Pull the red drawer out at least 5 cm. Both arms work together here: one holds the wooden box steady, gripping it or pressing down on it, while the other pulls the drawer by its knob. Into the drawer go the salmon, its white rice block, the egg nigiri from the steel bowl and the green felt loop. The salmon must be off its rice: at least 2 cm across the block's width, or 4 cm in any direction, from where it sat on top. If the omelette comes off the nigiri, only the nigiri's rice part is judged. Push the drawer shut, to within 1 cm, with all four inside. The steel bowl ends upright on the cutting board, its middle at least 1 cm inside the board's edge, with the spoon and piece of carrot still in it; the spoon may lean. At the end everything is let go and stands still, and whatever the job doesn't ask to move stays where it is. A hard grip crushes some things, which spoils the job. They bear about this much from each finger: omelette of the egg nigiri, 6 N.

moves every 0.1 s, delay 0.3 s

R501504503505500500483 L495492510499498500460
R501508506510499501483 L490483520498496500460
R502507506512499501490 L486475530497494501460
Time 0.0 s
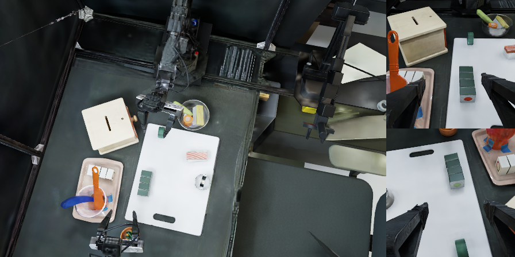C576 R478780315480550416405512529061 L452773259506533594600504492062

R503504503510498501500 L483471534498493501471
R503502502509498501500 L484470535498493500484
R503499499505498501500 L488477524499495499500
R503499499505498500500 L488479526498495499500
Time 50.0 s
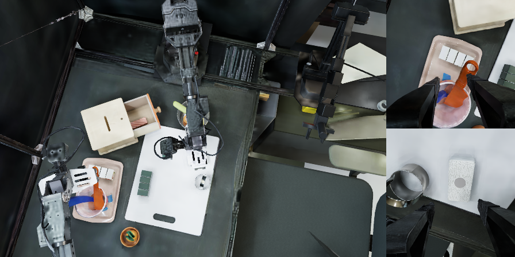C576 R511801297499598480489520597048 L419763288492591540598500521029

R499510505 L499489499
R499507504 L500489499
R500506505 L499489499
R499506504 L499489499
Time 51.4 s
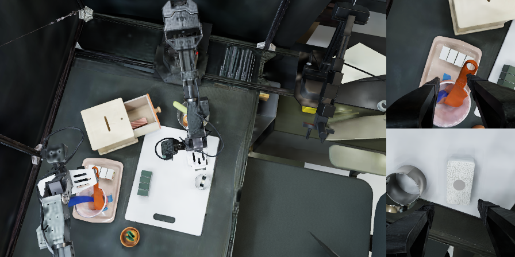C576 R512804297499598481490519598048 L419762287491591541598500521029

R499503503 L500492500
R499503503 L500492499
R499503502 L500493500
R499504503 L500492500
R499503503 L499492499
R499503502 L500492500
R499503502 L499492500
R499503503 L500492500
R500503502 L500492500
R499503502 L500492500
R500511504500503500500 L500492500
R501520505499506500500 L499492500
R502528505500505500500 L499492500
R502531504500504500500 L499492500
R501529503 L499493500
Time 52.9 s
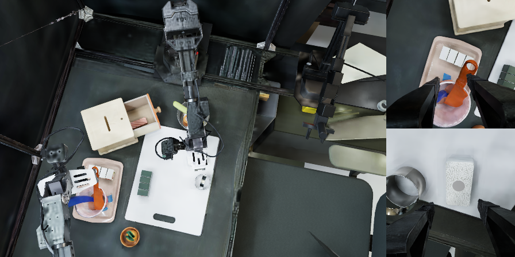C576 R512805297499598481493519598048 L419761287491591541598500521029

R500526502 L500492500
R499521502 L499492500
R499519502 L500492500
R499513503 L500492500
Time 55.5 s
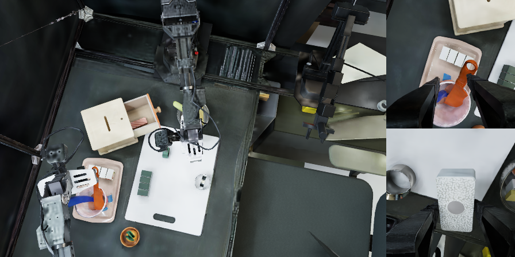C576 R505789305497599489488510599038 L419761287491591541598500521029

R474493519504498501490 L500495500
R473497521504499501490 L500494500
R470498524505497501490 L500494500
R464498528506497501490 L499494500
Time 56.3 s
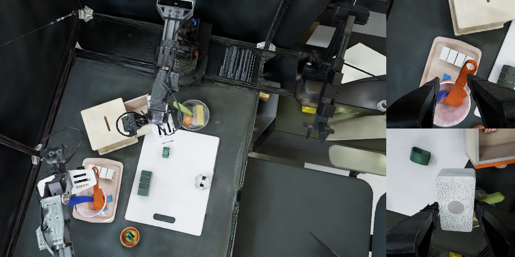C576 R483780321495600499478500597038 L419761287491591541598500521029

R472504522505499501490 L499495500
R477506520504499500490 L500495500
R479507518504499500490 L500495500
R479508518504499500490 L499494501
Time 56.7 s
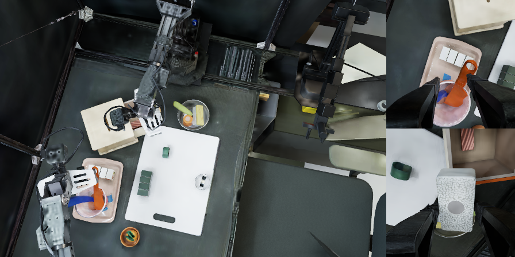C576 R473781328494600503474495596038 L419761287491591541598500521029

R481507516503500501490 L500495500
R486507512 L499495501
R490508510502500500490 L500495500
R492508509 L499494501
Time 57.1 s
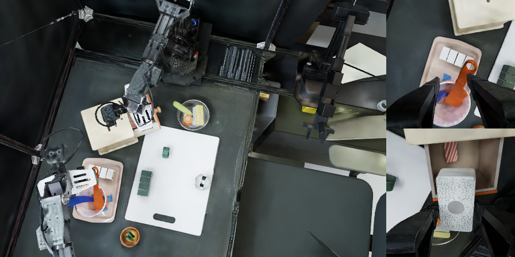C576 R466783333494600507471492595038 L419761287491591541598500521029

R493509508502500500490 L500494501
R493509507 L499494501
R493510507 L500494500
R493510507 L500495500
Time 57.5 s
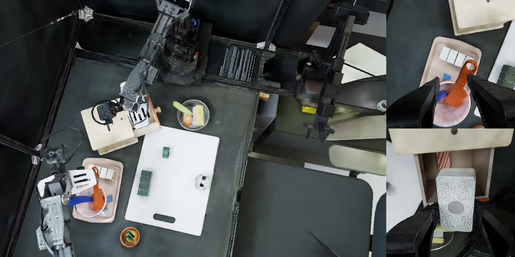C576 R463784335493599508470491595038 L419761287491591541598500521029

R495509506 L500495500
R497507505 L500494501
R498506504 L500495500
R498505504 L499495500
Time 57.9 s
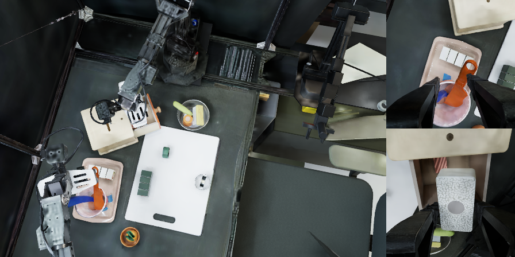C576 R462786336493599508469491595038 L419761287491591541598500521029

R498505504 L500496501
R498505504 L499495500
R498504504 L500494500
R498505504 L500495500
R498505504 L499495501
R499504504 L500494501
R498505504 L500494501
R498505504 L500495500
R498505504 L500494500
R498505503 L500495500
R498505504 L500494501
R499504503 L500494500
R499503503 L499495501
R499503503 L500494501
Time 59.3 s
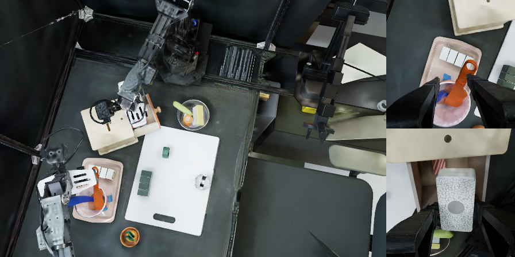C576 R461787337493599508469490595038 L419761287491591541598500521029

R499503503 L500494501
R499502502 L500495500
R499502502 L499495500
R500502502 L499494500
R500502501 L500495500
R500502502 L500495501
R500502502 L500495500
R500502501 L500495500
R500502501 L500494501
R500502501 L499494501
L499495500
L500495500
R500502502 L500495500
L499495500
L499495500
L499495500
L500496501
L500497501
L499497501
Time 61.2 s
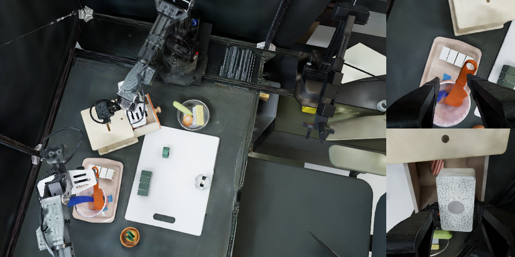C576 R461787337493599509469489595038 L419760287491591541598500521029

L499497501
L500498501
hold
L500498500
R502507500
R504514501501499500490 L500498500
R504521501
R504523500
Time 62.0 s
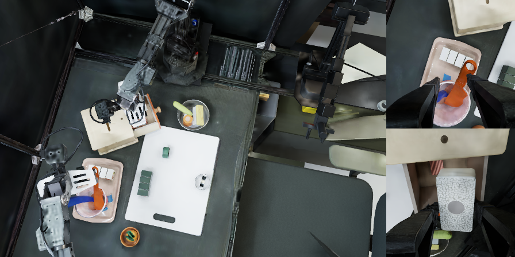C576 R461788338493599509470489595038 L419760287491590542598500521029

R504526499
R503526499
R502527499
R503524499
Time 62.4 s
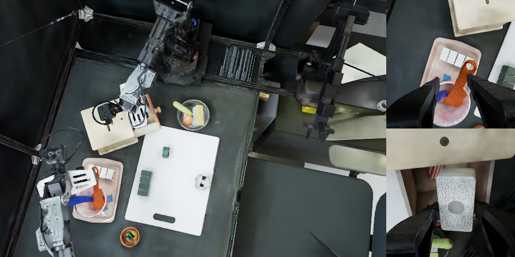C576 R461795338493599510470488595038 L419760287491590542598500521029

R503517499
R503514500
R504513501
R505513501
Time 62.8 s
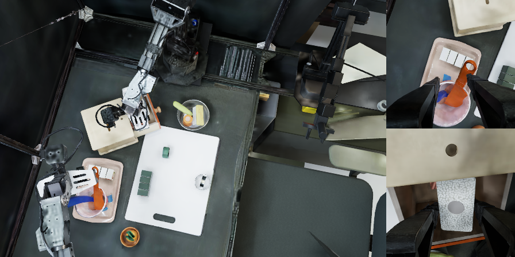C576 R462804339493599510470488595038 L419760287491590542598500521029

R504510500
R504508500
R504508500
R504508501
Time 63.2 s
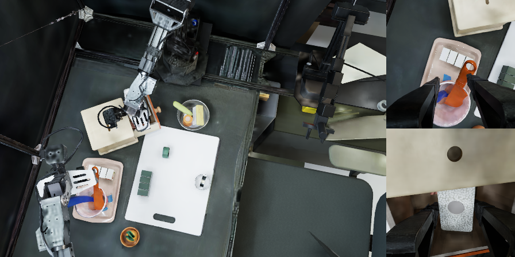C576 R462808339493599510470488595038 L419760287491590542598500521029

R504508500
R505506501
R504504500
R503501499
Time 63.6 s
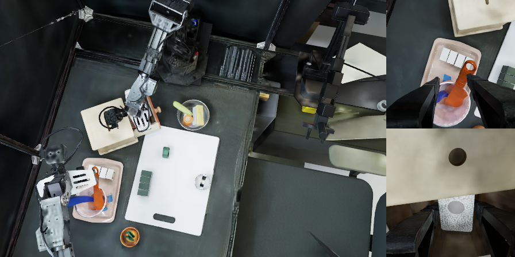C576 R462811339493599510470488595038 L419759287491590542598500521029

R503501499
R503500499
R502501499
R503500499
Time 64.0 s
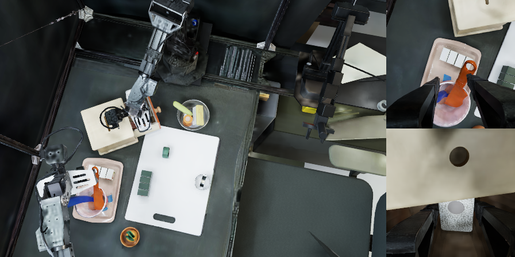C576 R463812340493599510470488595038 L419759287491590542598500521029

R503500499
R503500499
R503500499
R503500499
R502499499
R503500499
R502500500
R502500500
hold
R502499499500499500514
R501500499500500500505
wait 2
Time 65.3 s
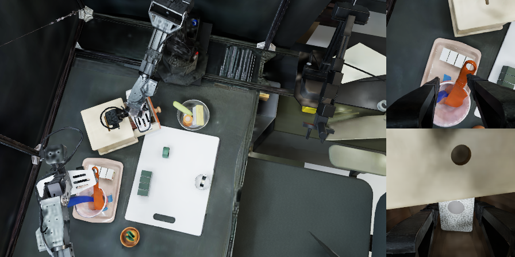C576 R463812340493599510469488594039 L419759287491590542598500521029

hold
hold
hold
R502488499
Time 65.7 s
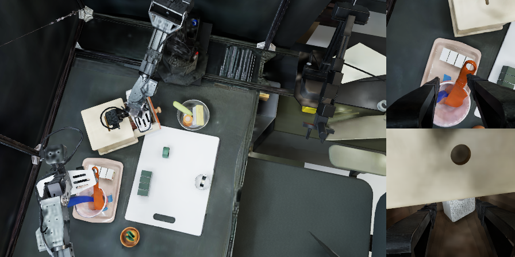C576 R463812340493599510469488594042 L419759287491590542598500521029

R501474497
R500459495
R499452493
R499444493
R500437492498498501500
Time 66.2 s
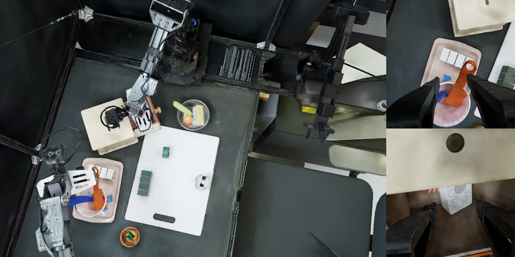C576 R464808340494599512470487594042 L419759287491590542598500521029

R506446483497490499500
R511458476497483498500
R515475471497479497500
R516486470497478497500
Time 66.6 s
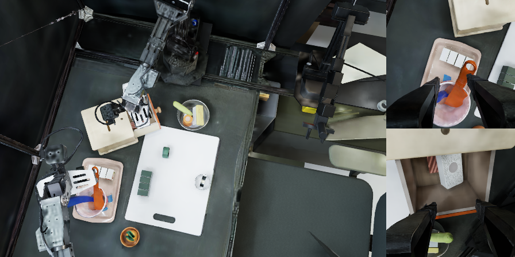C576 R464791338494599511468487594042 L418759287491590542598500521029

R516495471497478497500
R515497470496477497500
R515501469496477498500
R515502469496478498500
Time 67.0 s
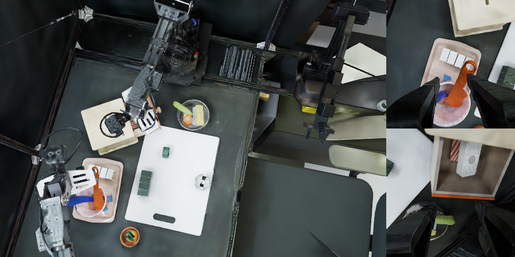C576 R470783330495600508446491584042 L418759287491590542598500521029

R515504470496478498500
R515505471496478498500
R514508470496478498500
R514511471496477498500
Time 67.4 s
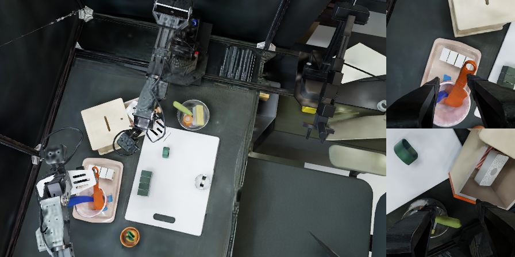C576 R477784322497600504425495566042 L418759287491590542598500521029

R513515474496479498500
R510516478495482498500
R508515482496485499500
R505514488497489499500
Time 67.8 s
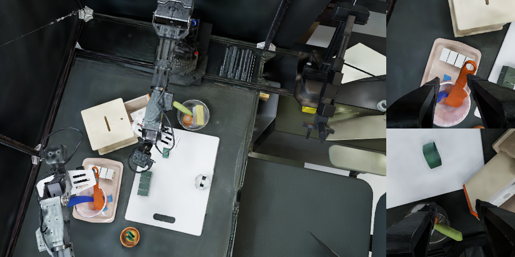C576 R482789314499600502410499543042 L418759287491590542598500521029

R504513492498492499500
R503511495499494499500
R502508496499495499500
R503507498499495499500
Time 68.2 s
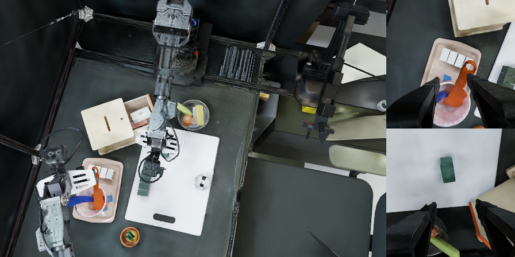C576 R485795310501600498404501527042 L418759287491590542598500521029

R503507497498496500500
R502507497498496500500
R502507497499496500500
R501505499500497500500
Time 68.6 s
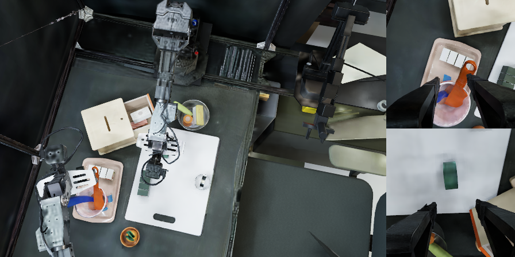C576 R485799309502600498402502522042 L418759287491590542598500521029

hold
R501498499
hold
hold
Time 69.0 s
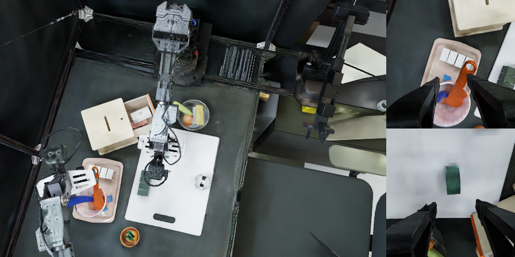C576 R486801308502600498402502519042 L418759287491590542598500521029

R500498499
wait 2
R500498499
R500498499
hold
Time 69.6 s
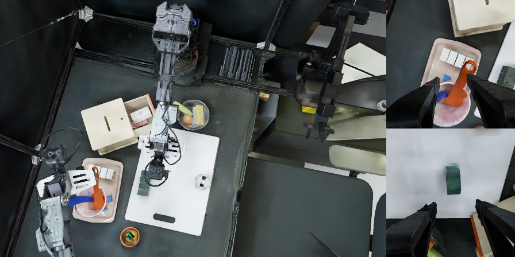C576 R486801308502600498402502519042 L418759287491590542598500521029

R500498499
hold
R500497499
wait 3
R500498499
hold
R500507500
R500516501499499500500
R500524501
R501528502
R501525501
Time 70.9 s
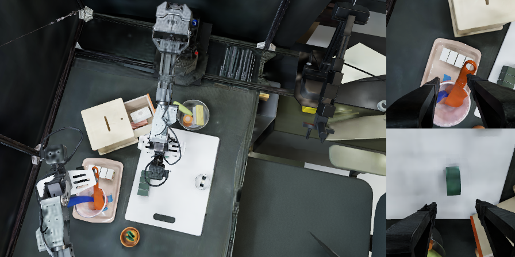C576 R486802308502600497402502518042 L419759287491590542598500521029

R501522501
R500519501
R500516501
R500511501
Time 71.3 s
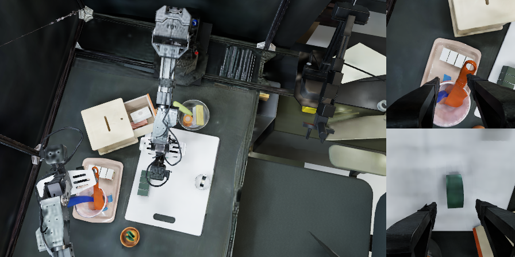C576 R486810309502600496402502517042 L419759287491590542598500521029

R500506502
R500503502
R500503501
R500502501501500499495
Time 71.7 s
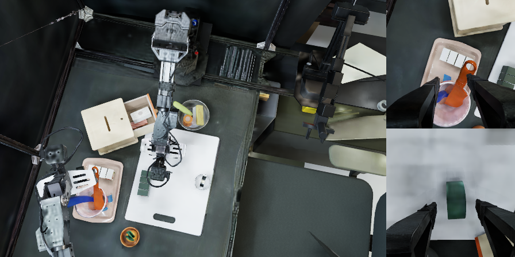C576 R486815309502600496402502517042 L418759287491590542598500521029

R500502501501499499495
R500501500500500500492
R500501500500500500492
R499502501500500500492
R499501501501501500492
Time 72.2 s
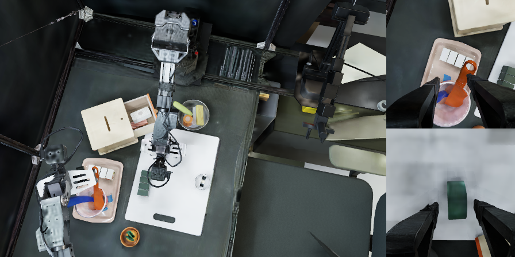C576 R486815309502600497401503516037 L418759287491590542598500521029

R500501500500501500492
R500501500500500500492
R499500500500500500492
R499500500500501500492
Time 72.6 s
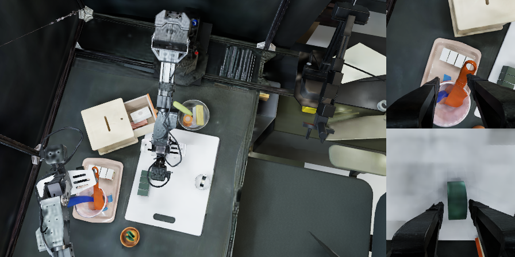C576 R486815309502600497401503516025 L418759287491590542598500521029

R499501501501501500492
R499502501501500500495
R499501500500500500495
R498487503500498502506
